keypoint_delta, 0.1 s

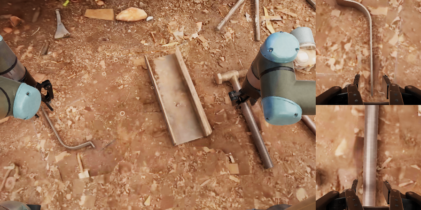R 259 838 368, 0 100 1, -97 0 -25, 47. L -381 836 348, 13 97 -20, -84 0 -55, 41. Camera 867, -2 92 40, 100 2 0

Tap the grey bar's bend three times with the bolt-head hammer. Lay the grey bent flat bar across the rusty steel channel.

R500503500504500501496500499 L500503500496499497504499502
